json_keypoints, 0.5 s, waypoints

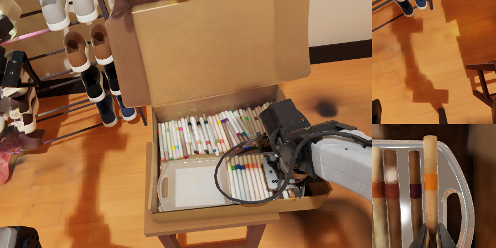R 277 -205 29, 33 -7 -94, 23 -96 15, 9. L 279 361 279, 47 3 -88, 4 -100 -1, 98. Camera -35 -98 589, 60 21 -77, 20 -97 -11
{"right": {"points": [238.3, -197.4, 142.2, 274.0, -191.3, 26.9, 280.9, -219.6, 31.3]}, "left": {"points": [223.0, 357.8, 384.9, 281.4, 301.8, 278.4, 276.9, 419.9, 279.4]}}

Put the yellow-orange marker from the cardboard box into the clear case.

{"right": {"points": [233.3, -198.4, 136.1, 267.7, -195.4, 20.5, 273.7, -219.0, 24.3]}, "left": {"points": [222.9, 357.8, 385.0, 281.4, 301.8, 278.6, 276.9, 419.9, 279.6]}}
